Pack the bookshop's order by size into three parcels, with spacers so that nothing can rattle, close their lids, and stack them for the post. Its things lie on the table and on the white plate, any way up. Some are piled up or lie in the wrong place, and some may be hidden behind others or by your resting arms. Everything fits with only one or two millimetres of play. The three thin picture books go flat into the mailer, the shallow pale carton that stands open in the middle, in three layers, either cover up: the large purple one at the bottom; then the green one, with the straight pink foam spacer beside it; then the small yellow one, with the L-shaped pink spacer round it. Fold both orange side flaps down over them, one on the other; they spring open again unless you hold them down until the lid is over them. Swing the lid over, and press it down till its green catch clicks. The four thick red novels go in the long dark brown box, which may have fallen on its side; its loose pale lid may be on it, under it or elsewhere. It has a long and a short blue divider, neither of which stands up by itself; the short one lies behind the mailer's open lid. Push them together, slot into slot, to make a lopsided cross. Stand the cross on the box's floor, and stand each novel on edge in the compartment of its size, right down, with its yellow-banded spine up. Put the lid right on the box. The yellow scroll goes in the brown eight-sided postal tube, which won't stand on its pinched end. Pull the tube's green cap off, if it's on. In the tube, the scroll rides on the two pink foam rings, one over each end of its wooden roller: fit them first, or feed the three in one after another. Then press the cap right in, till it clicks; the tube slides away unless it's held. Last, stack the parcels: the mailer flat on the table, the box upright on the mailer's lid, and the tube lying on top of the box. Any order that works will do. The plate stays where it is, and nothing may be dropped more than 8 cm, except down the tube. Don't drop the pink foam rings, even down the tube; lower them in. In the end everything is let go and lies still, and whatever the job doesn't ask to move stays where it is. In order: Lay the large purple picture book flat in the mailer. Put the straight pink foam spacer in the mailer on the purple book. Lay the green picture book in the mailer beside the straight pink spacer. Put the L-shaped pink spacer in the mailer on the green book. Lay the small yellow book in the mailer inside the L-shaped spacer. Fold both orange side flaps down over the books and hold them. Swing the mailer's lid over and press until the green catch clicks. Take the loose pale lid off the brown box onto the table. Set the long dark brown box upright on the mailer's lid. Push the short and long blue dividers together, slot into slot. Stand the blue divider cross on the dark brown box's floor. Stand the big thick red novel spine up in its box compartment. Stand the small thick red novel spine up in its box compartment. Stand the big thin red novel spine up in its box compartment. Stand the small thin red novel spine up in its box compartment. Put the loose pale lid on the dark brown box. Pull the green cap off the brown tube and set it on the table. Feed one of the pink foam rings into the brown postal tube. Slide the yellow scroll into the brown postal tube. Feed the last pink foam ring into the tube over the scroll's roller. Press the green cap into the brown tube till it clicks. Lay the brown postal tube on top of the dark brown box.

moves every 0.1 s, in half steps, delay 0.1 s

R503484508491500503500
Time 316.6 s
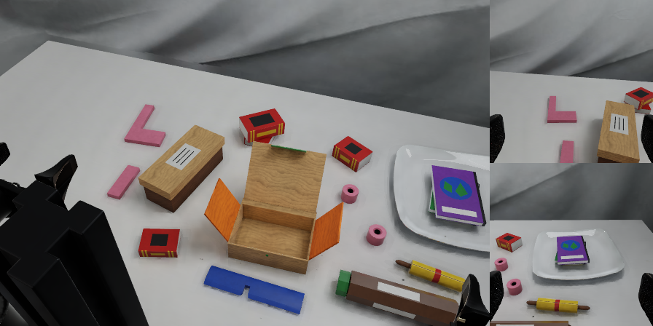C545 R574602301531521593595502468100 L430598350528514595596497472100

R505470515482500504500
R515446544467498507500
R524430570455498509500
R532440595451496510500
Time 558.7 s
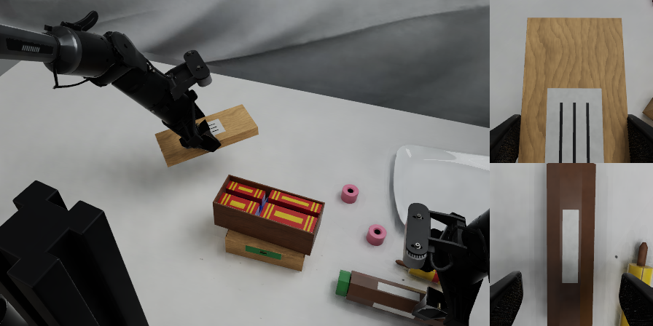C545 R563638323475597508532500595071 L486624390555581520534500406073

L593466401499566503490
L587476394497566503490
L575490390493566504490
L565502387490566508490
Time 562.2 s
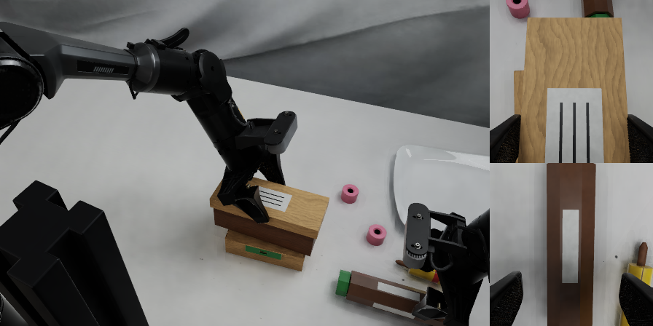C545 R563638323475597508532500595071 L511627353547584474462493408073

L499510503516498499490
L499510503515498499490
L499506503508498499490
L498504501
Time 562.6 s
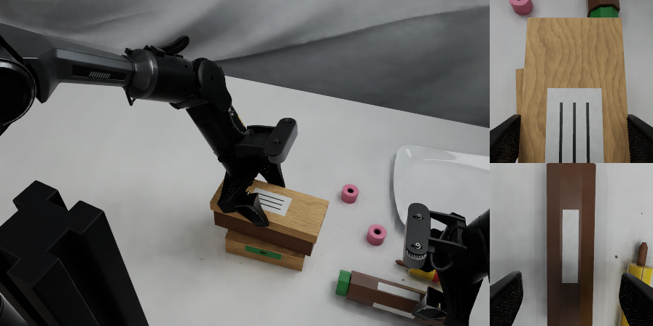C545 R563638323475597508532500595071 L511629353547586480462499408073

hold
hold
hold
hold
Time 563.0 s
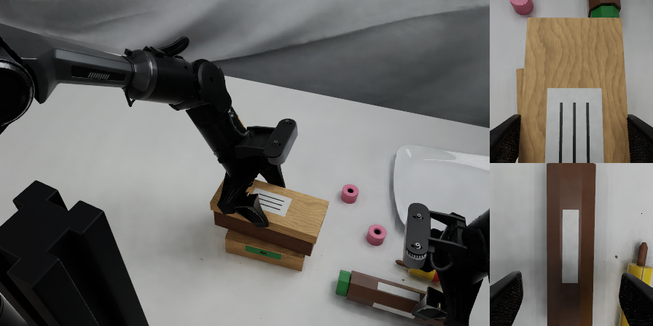C545 R563638323475597508532500595071 L511629353547586481462500408073

hold
hold
hold
L498502501500498500515
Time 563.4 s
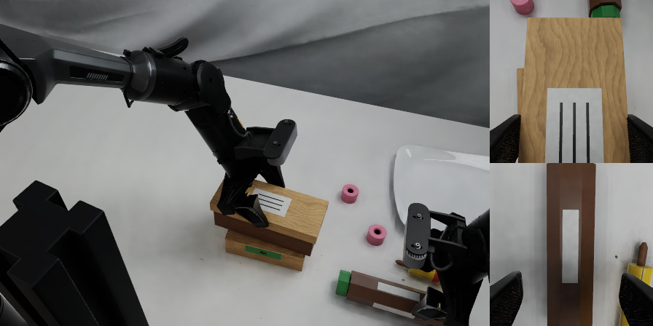C545 R563638323475597508532500595071 L511629353548586481462501408073

L500502500500500500515
L501500502500500500511
L503496503
L503496503
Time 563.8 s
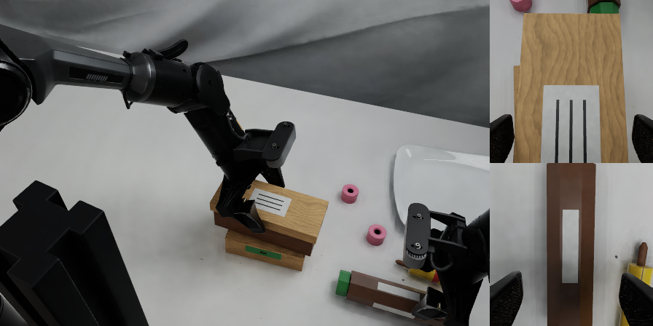C545 R563638323475597508532500595071 L511629352547586481462501407087

L503496503
L503496503
L503498503
hold
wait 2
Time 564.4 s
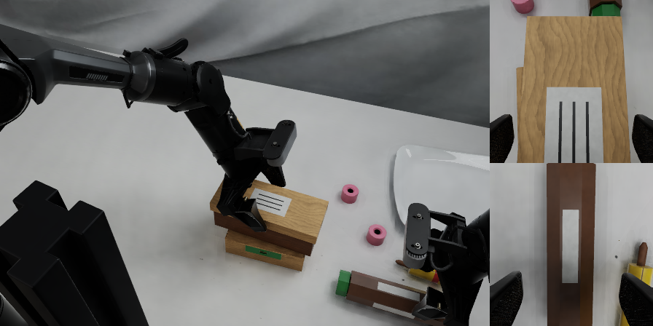C545 R563638323475597508532500595071 L511629353548586482462501407087

hold
L499486498
L499470496498500501500
L499456498
L496448495
L494462496
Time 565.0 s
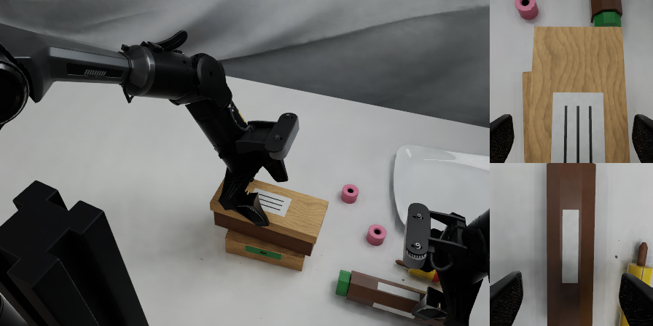C545 R563638323475597508532500595071 L512625353548586482462501407087

L494478496
L494490496
L494494496
L494494496
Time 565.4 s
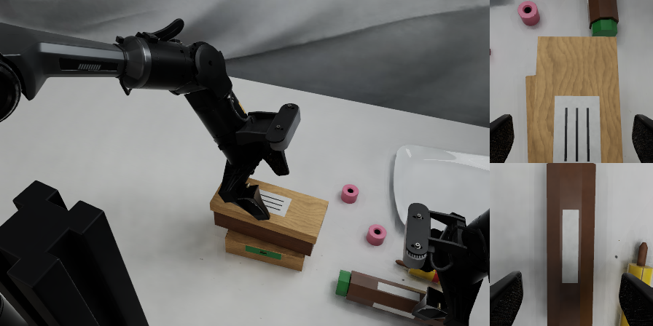C545 R563638323475597508532500595071 L512622353548586481462501407087

L494494496
L495496498
L497498499
hold
hold
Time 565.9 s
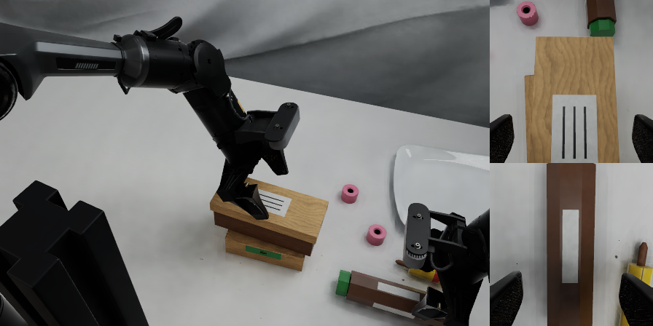C545 R563638323475597508532500595071 L511621353548586481462501408087

hold
R492526501
R484552503
R482562504
R485560505500498500500
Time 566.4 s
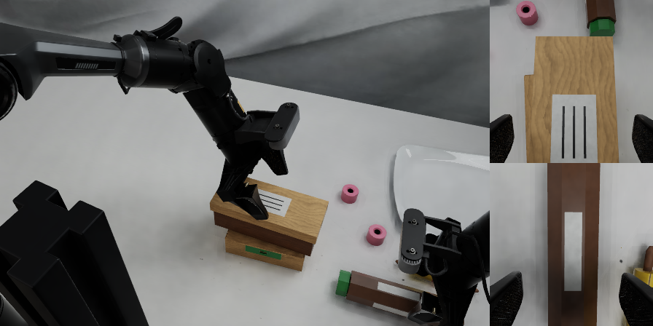C545 R562642323475597509532500595071 L511621353548586481462501408087

R491540503
R492526501
R496514499498498501493
R496510499498498501493
